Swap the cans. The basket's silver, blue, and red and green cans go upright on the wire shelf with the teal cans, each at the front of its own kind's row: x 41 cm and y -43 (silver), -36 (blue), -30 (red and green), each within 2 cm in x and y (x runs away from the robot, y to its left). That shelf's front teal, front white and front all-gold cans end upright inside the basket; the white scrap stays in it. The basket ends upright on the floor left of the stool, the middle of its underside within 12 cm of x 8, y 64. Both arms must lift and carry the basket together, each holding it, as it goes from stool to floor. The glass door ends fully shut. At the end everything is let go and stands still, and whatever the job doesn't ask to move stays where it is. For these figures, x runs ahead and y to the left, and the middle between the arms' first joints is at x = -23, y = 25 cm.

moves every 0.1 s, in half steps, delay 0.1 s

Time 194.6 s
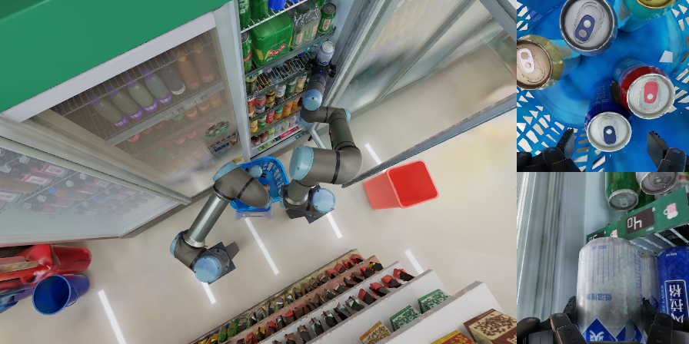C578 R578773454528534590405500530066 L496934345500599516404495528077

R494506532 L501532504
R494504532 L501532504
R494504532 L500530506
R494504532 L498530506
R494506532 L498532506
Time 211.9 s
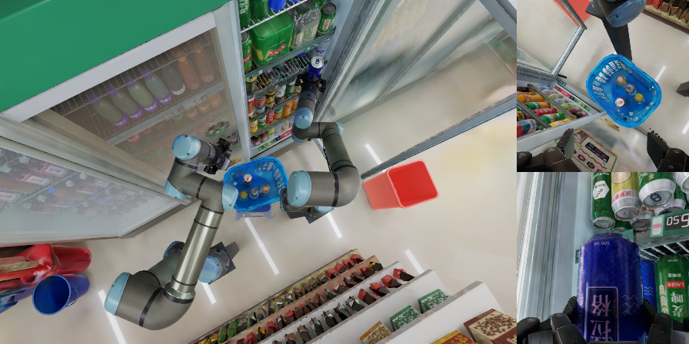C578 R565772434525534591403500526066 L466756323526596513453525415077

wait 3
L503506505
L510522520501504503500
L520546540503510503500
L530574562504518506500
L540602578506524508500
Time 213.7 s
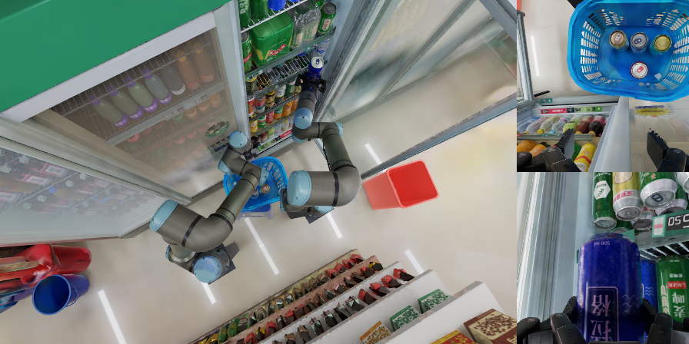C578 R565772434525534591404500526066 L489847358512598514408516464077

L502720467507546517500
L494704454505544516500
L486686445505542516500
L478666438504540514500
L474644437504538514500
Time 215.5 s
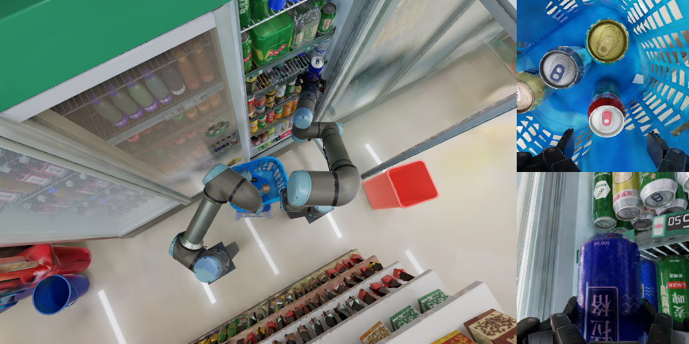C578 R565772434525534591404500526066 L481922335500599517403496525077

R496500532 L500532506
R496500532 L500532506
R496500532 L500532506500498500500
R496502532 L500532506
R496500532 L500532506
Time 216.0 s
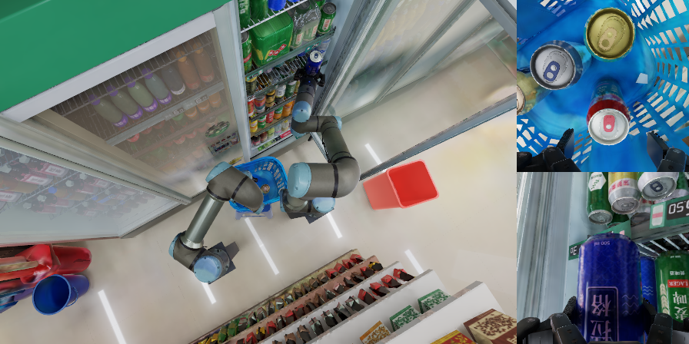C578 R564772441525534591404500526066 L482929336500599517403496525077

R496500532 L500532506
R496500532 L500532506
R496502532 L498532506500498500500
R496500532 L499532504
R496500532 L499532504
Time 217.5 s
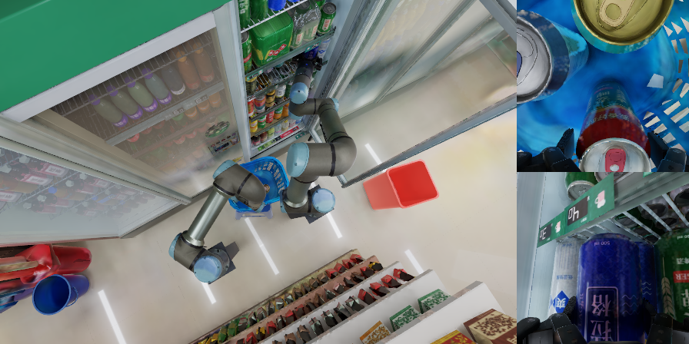C578 R562772462525534591404500526066 L482950339500599517403495523077

R501518511 L500508500
R501522503 L500504500500500500460
R500520500 L500502500500500500460
R500514500 L500500500500500500460
R500510500 L500500500500500500460
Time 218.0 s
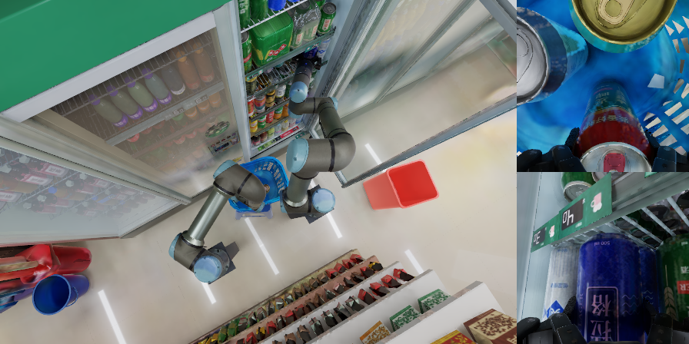C578 R562775464525534591404500526066 L482951339499599517403495523066

R502506501499500502514 L500500500500500500460
R501504503499500502510 L500500500500500500460
R499502502500500500510 L500490500
R502500501500500500506 L502478501
L502468501
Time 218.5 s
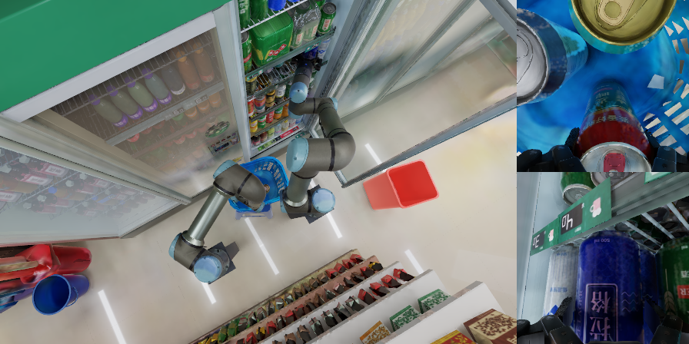C578 R562776464525534591404500526077 L481950339499599517403495523066

L503466503
R499504491 L503466503
R496504480 L505466504
R493502470 L503466503
R491500470 L503466503
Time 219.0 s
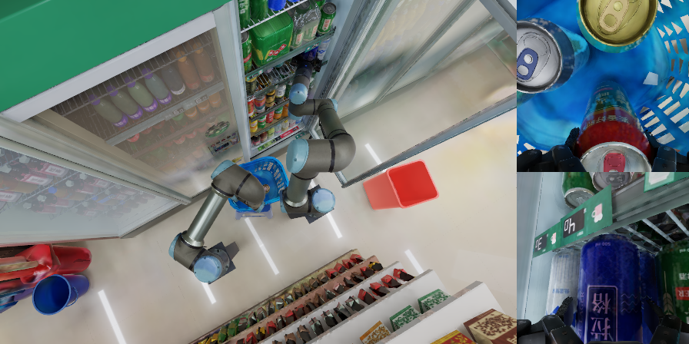C578 R561777462525534591403500526076 L482943339499599517403495523066

R493498470 L503466503
R495498471 L503466503
R497496470 L503466503
R499496470 L503466505
R501494471 L503466503
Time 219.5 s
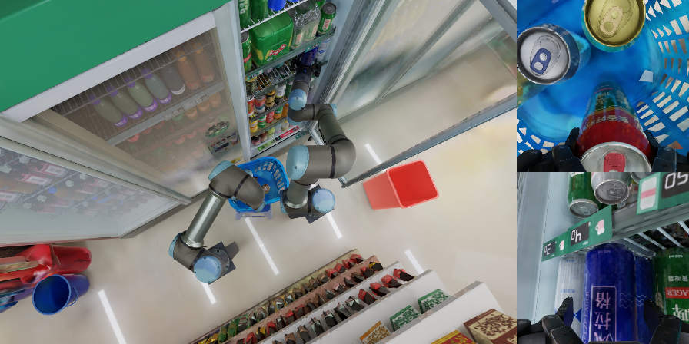C578 R560776455525534591403500526076 L482936339499599517403495523066

R501496471 L503466503
R504494470 L503466503
R506494470 L503466505
R507492471 L503466503
R507496473 L503466503
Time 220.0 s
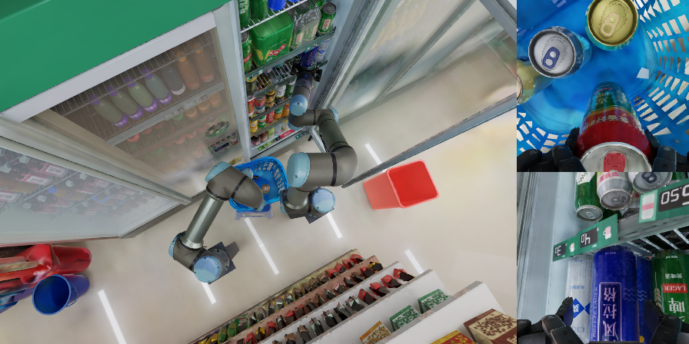C578 R561774449525534591403500526076 L483928340499599517403495523066

R507494473 L503466503
R507496473 L503468503
R506496481 L501478503
R506498483 L501480503
R506496483 L501478503
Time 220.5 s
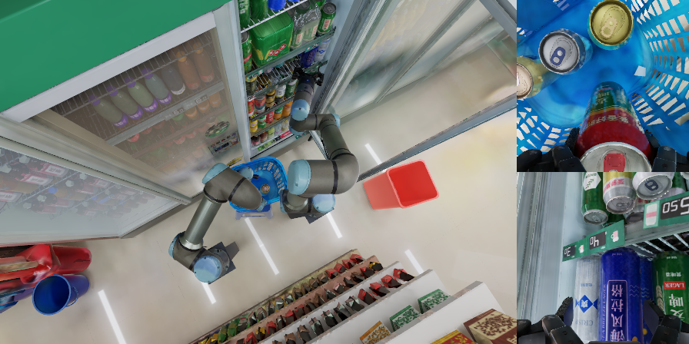C578 R562773443525534591403500526076 L483922340499599517403495523066

R504498482 L501476503
R507488477500500500512 L503472503
R509478471500500500512 L503466503
R514470463500500500511 L505450504
R514470463 L503444503
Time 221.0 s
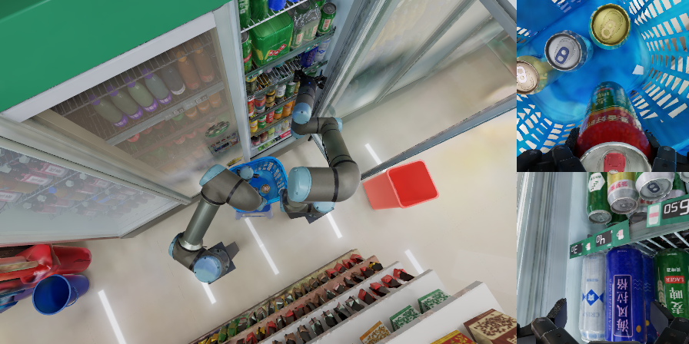C578 R564770438524534591403500526087 L483916340499599517403495523066

R510482476 L503460503
R505492491 L501482503
hold
hold
hold
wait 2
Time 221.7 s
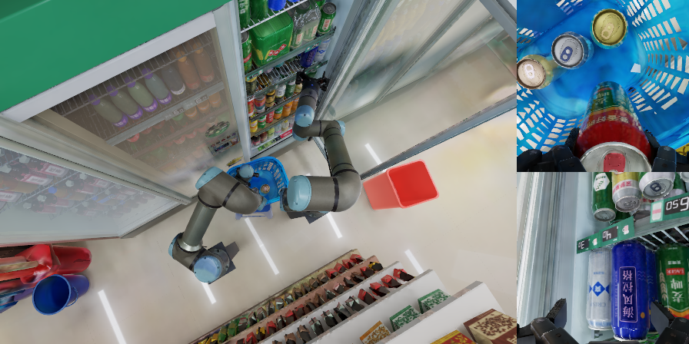C578 R565767434524534591403500526088 L484910340499599517403495523066

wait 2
L502476501498494499490
L504452501497490497490
L500416500496478492490
L495400496495470490490
L490380492494462487490
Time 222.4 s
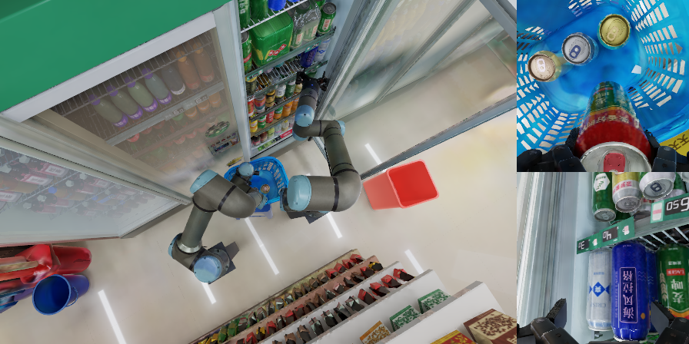C578 R565767434524534591403500526088 L484900341501599515401498515066

L488372492494460485490
L486368491494458485490
L485368493494458485490
L485368493492458485490
L485366495492458485490
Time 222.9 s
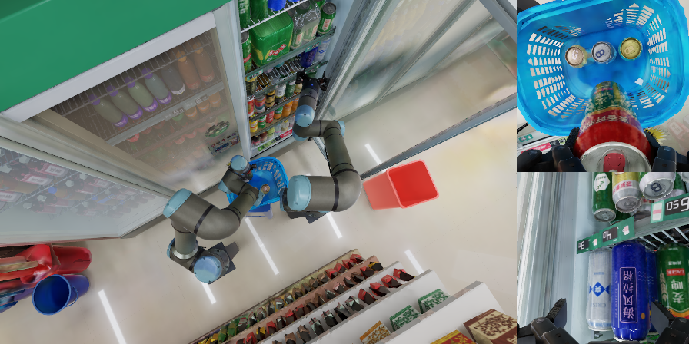C578 R565767434524534591403500526088 L481871339507599512402509483066

L486366498494458485490
L486366498494458485490
L485368499494458485490
L485368499492456485490
L485368501492456485490
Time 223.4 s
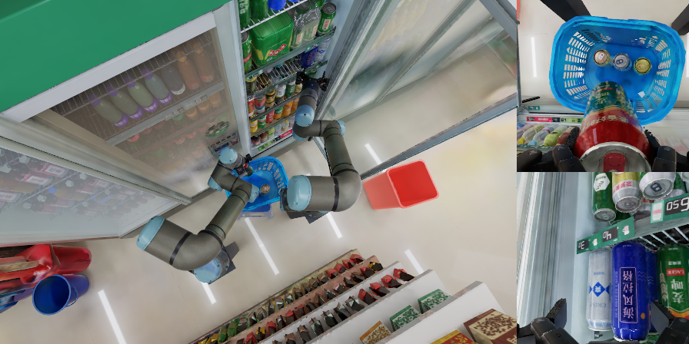C578 R565767434524534591403500526088 L478841338515598511415518451066

L485366501494458485490
L484366503494458485490
L485366501494458485490
L487378502494460485490
L489392501494466487490
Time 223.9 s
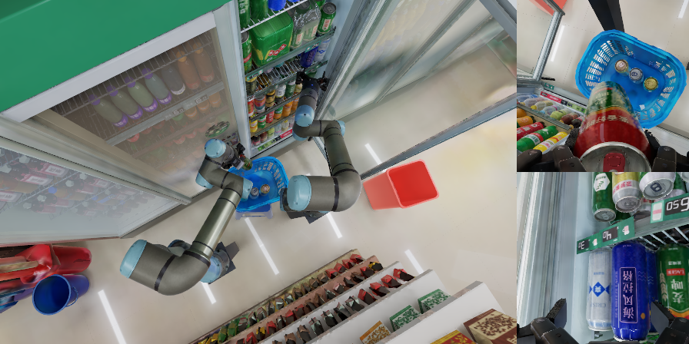C578 R565767434524534591403500526088 L474810339522597512438524425066

L491420501494474492490
L493440502496482492490
L497470501499490497490
L500488500
hold
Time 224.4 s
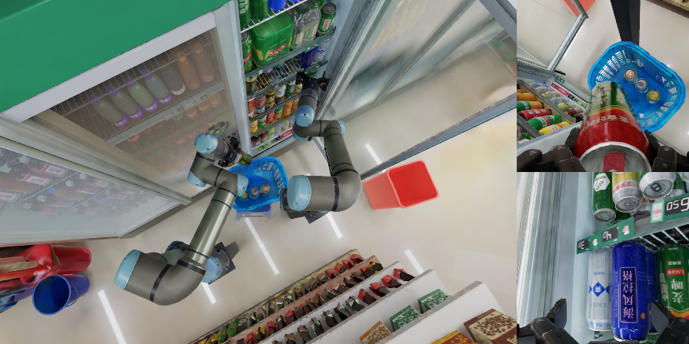C578 R565767434524534591403500526088 L473795339526596513453524415066

hold
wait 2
R484502492497496497500
R441506468490482492500
R382510430483460486500
R328520383477438482500
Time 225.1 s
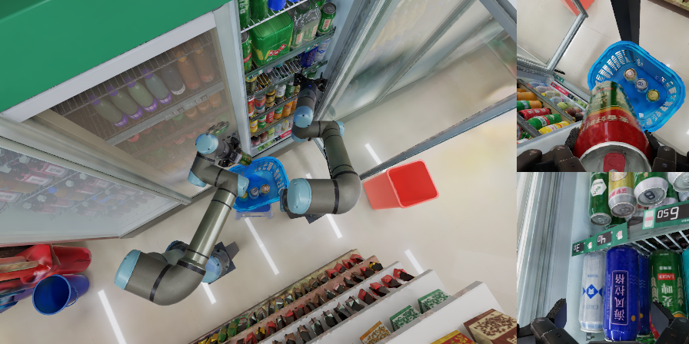C578 R559768431520537591402504520088 L473795339525596513453524415066

R295534336474422477500
R280550291473412474500
R360536355483442482500
R369544335485438482500
R368560299485428482500
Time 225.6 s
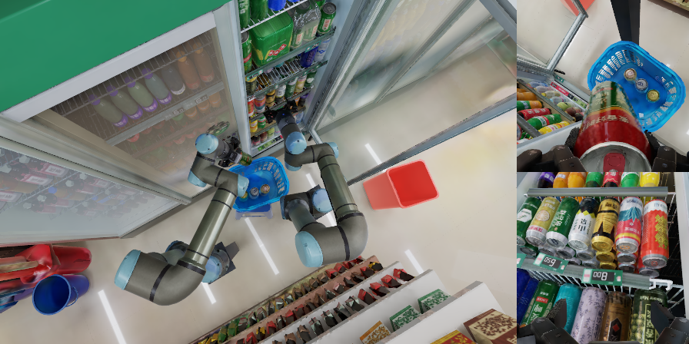C578 R519776396479553582408518464088 L473795339525596513453524415066

R385550319488436486500
R409554323491440489500
R420560314493438489500
R409574264491422489500
R442558317494440494500
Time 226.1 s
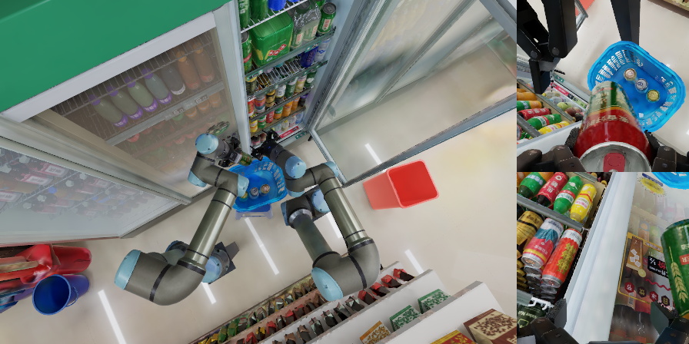C578 R495789352448564556442522421088 L473795339525596513453524415066

R468538384497462497500
R488518448498484499500
R496506486
hold
hold
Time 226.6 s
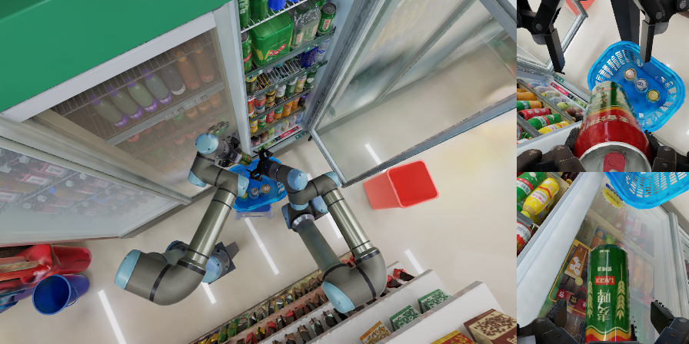C578 R489795332438566542461521410088 L473795339525596513453524415066

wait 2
L516486490
L534472480
L552458471
L557452468
L552456471
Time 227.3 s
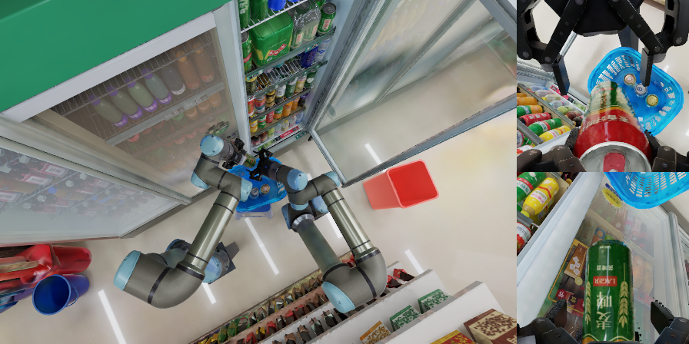C578 R489795332438566542461521410088 L479791335525596513453524415066

L542462474
L526474483
L518480489
L507490498
L503494499
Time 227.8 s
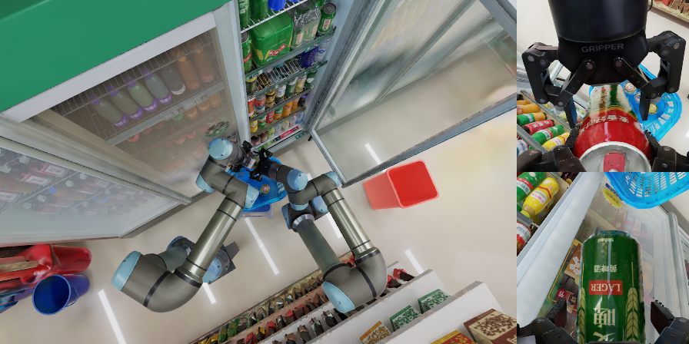C578 R489795332438566542461521410088 L487785331525596513453524415066

hold
hold
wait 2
R500500500500500500460
R500500500500500500460
R500500500500500500460
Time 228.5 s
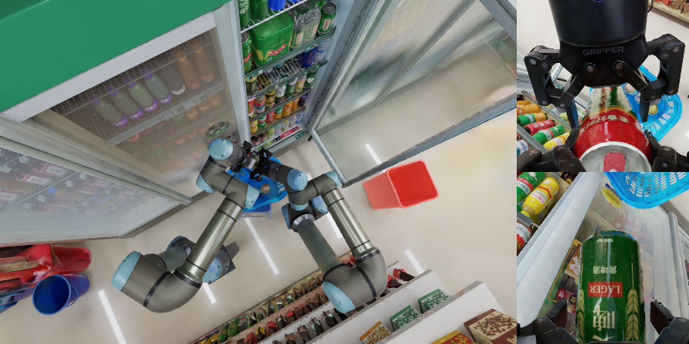C578 R489795332438566542461521410079 L487784330525596513453524415066

R500500500500500500460
R502500501500500500460
R502500501500500500460
R500500500500500500460
hold
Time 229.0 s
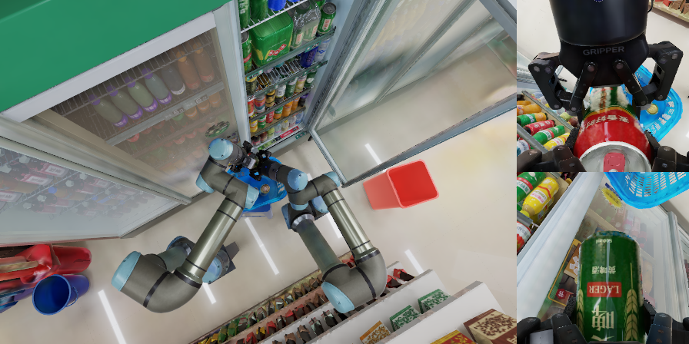C578 R489795332438566542462520410066 L487784331526596513453524415066

hold
hold
hold
L500500500500500500514
L500500500500500500512
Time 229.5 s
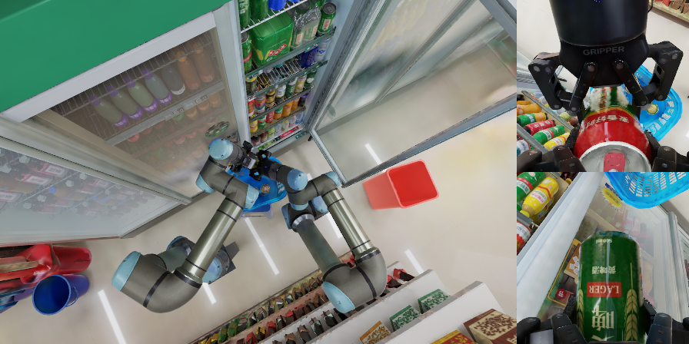C578 R489795332438566542461520410066 L487784331525596513453524415066

L500500500500500500512
L500500500500500500508
L496486499
L492472498
L482432492
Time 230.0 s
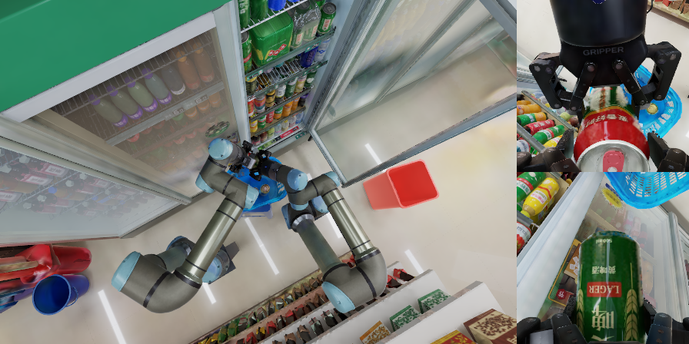C578 R489795332438566542461521410066 L487783330525596513453524415078

L475404486
L457396458500500500488
L446414434500500500488
L437426416500500500488
L439426417
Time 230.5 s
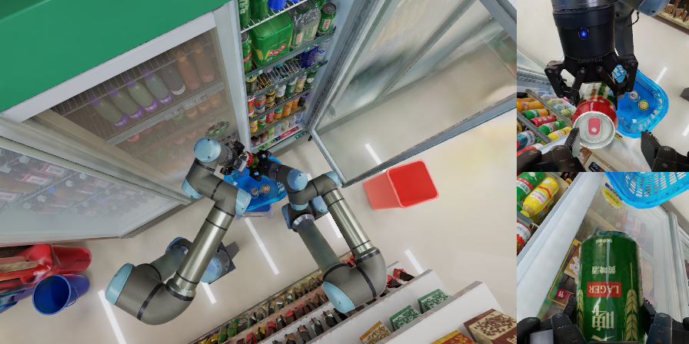C578 R489795332438566542461520410066 L478764322525596513453524415066

L461452447
L484480478
hold
hold
R505496516502506501490
R517484558502520501490
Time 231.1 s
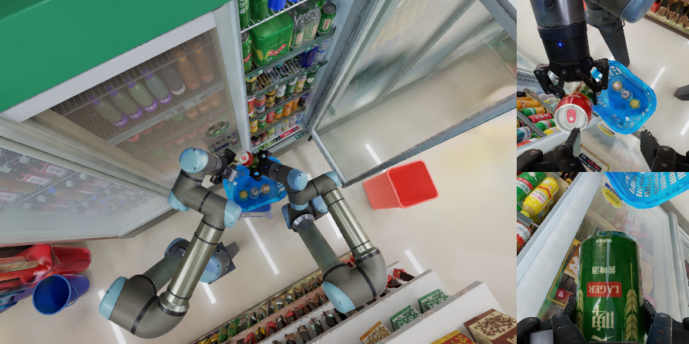C578 R489795332438566542461521410066 L472756313525596513453524415065

R536466621506542502490
R560446682507562504490
R587436722511580510490
R616430749514592515490
R640432752518598521490
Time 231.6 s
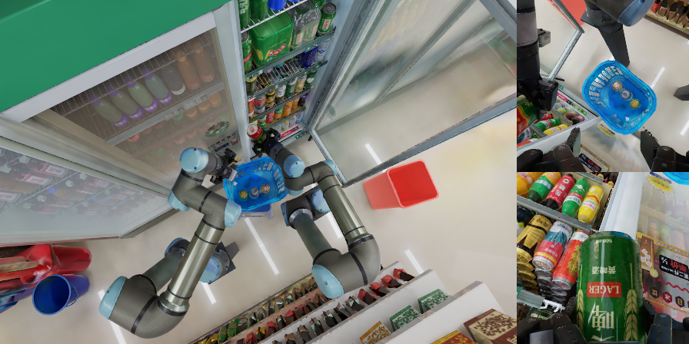C578 R501786366459561567427523435066 L472756313525596513453524415065

R663436743523598526490
R671448716529596528490
R670460680531588529490
R654474639529574526490
R626484596525556521490
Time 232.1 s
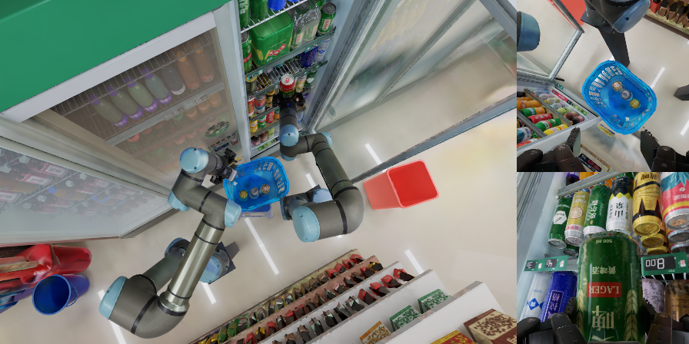C578 R537774416509542590401509505066 L472756313525596513453524415065

R581492556517534514490
R535496522508516507490
R509496505
hold
hold
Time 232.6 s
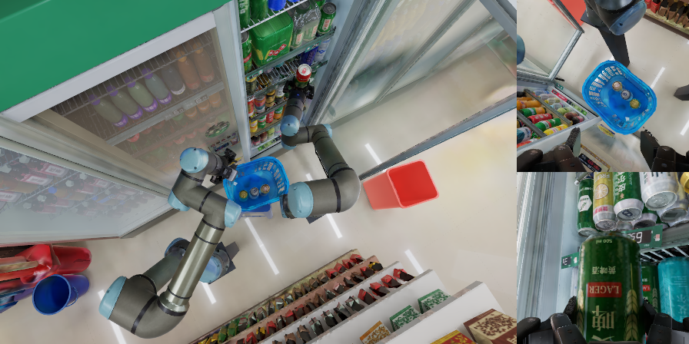C578 R551773426525535591404500526066 L472756313525596513453524415065

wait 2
R498498512
R497498522
R494500530
R494500530
R494500532
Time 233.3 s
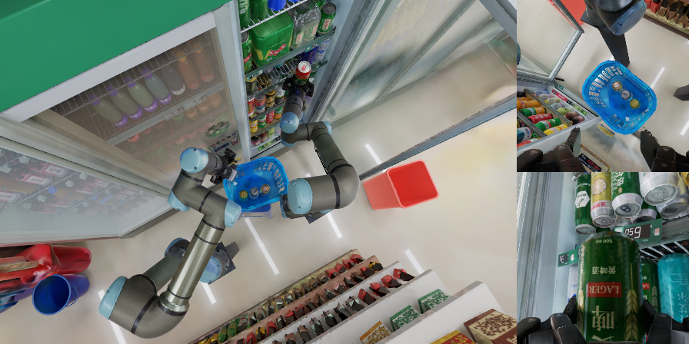C578 R550772429525534591404500526066 L472756313525596513453524415065

R494500532
R494500530
R494502530
R496500530
R496502530
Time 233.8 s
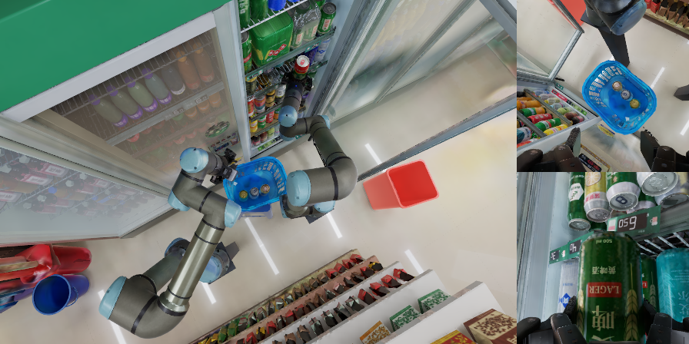C578 R549772436525534591404500526066 L472756313525596513453524415065

R496500530
R496502530
R496500532
R496502530
R496500530
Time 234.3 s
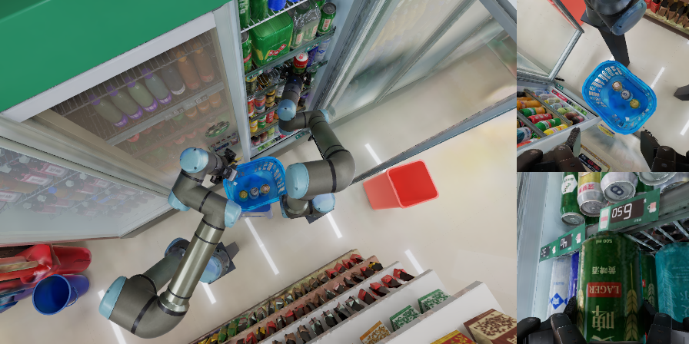C578 R548772443525534591404500526066 L472756313525596513453524415065

R496502530
R498500531
R500502532
R500500532
R502502532
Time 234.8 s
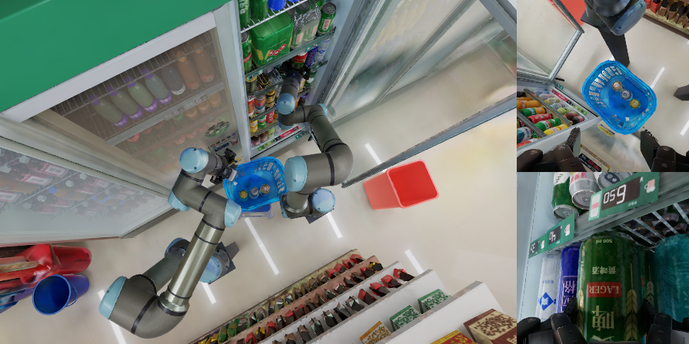C578 R547772450525534591404499526066 L472756313525596513453524415065

R502502532
R503502530
R502508520
R501518509
R502520501
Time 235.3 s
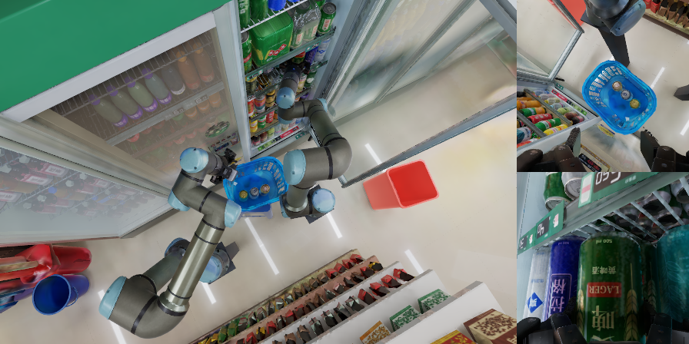C578 R547773456525534591404499526066 L472756313525596513453524415065

R500520500
R500512500
R500510500
R501504498499500497514
R501504498499500497511
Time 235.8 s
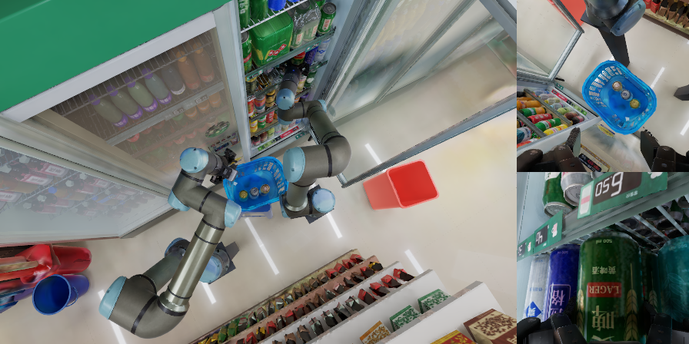C578 R547775456525534591404500526066 L472756313525596513453524415065

R501502498500500500511
R500502500500500500506
hold
hold
R497504489
